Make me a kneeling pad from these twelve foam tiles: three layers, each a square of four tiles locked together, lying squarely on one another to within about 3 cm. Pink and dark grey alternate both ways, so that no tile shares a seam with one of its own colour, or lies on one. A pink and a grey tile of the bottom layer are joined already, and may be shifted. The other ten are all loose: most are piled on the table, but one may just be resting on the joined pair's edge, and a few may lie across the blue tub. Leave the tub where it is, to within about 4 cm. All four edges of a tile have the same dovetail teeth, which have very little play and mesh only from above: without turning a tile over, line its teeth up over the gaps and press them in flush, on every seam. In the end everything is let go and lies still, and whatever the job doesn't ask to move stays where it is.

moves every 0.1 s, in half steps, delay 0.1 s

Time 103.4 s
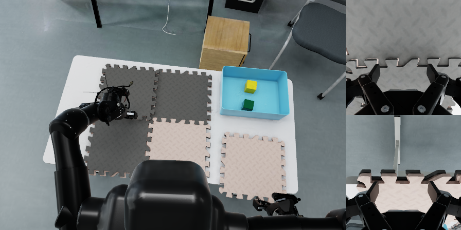C569 R609794269505591542401500512085e617675244 L445786360502599517599500489084e424675312

L439464409500514500500
L434464399500514498500
L436462399500514498500
L438464401500512498500
L443464408502512498500
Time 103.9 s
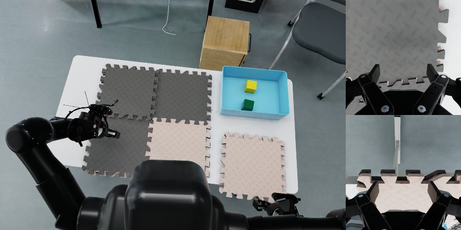C569 R609794269505591542401500512085e617675244 L429778335503599516597501475084e405661299

L452470419500510498500
L459474430500508496500e424500404
L467482444502506498500e433512411
L472488455502502498500
L487502473
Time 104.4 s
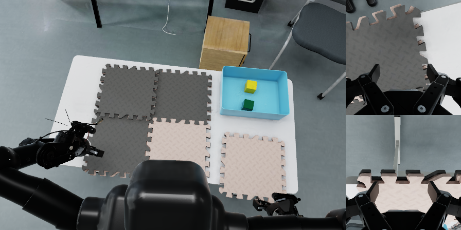C569 R609794269505591542401500512085e617675244 L417771317505599516594501465084e388658278

L497514490
L497512494
L497506494
hold
hold
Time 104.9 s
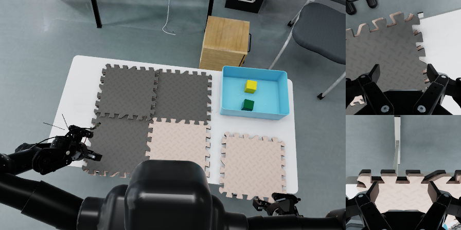C569 R609794269505591542401500512085e617675244 L415773314506598517594500465084e386660275

R500508498
R502516498
R502516498
R498514500
R498508502
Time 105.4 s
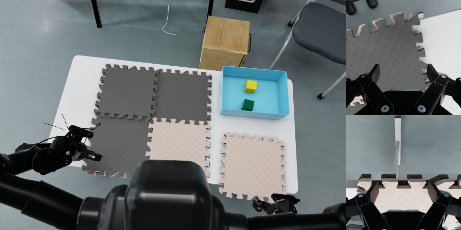C569 R610797269505591542401500512085e618677247 L415773314506598517594500465084e386660275

R498506502e503504490
R502502502500500500476e502500484
R504498498500500498476
R502498500500500498485
R500500500500500500488
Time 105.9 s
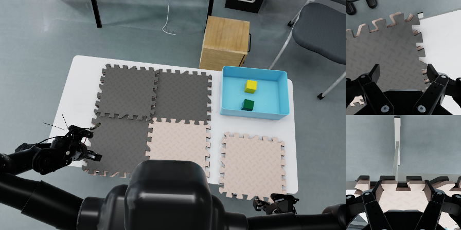C569 R609798269505591542401500511073e618678247 L415773314506598517594500465084e386660275

R500500500500500500489
R502500502500500500489
R500484502
R502466500
R500440502
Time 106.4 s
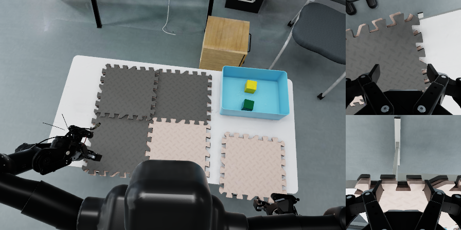C569 R609796269505591541401500511073e617676243 L415773314506598517594500465084e386660275

R502424504
R505412509506504499490
R507406509506504499490
R504424516
R503446522e473470475
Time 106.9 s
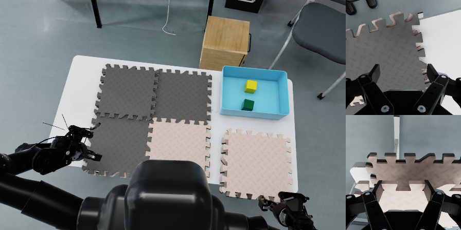C569 R609777269504591541401500511073e609662216 L415773314506598517594500465084e386660275

R493468545e499488512
R487484562
R477488591
R471486610
R458488624502494500490
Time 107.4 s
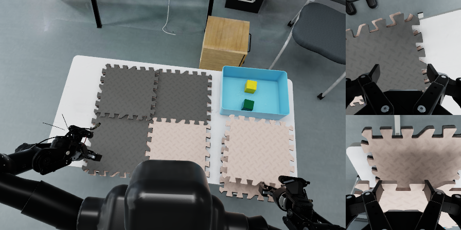C569 R607770284506591541401500514073e610663220 L415773314506598517594500465084e386660275

R455494626502494500490
R442496624502492502490
R438496620502494500490
R429496615
R421498612500494500490
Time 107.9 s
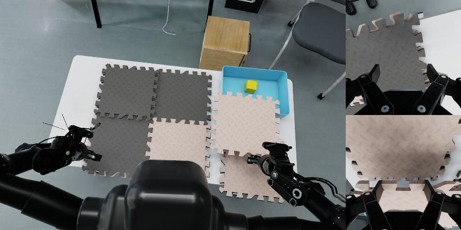C569 R595769314506591541401501512073e616673245 L415773314506598517594500465084e386660275

R412498603500494502490
R403496596502494502490
R398496589
R393496585
R391494580502494498490
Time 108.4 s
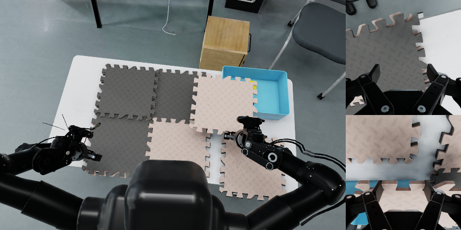C569 R573770338504591540401499511073e606677274 L415773314506598517594500465084e386660275

R386494572502494498490
R382496560502494498490
R382496554
R390498543
R402496536e400492536
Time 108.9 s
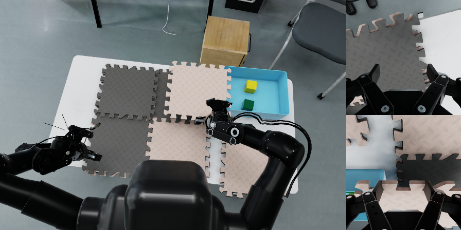C569 R544769354503591541400500509073e581673296 L415773314506598517594500465084e386660275

R426506525
R444512521
R469540510
R484560504e453524512
R496576498e455530509
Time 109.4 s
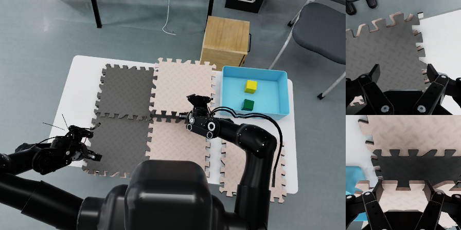C569 R530774359503591541400500508073e565677301 L415773314506598517594500465084e386660275

R500578502
R498570498
R500560498
R498540502
R498528500
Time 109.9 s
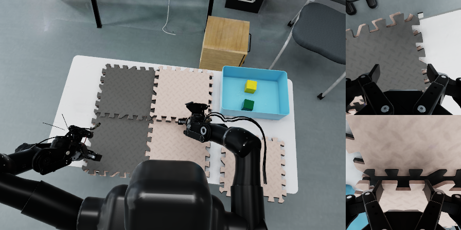C569 R530791359504591541400500508073e559686303 L415773314506598517594500465084e386660275

R498512500
R498504500
hold
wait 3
R498494504498498500490
R499486508494498501490
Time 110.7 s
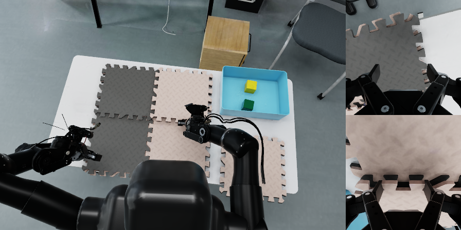C569 R530794359503591541400500507073e558689303 L415773314506598517594500465084e386660275

R499490508
R498498504
hold
hold
hold
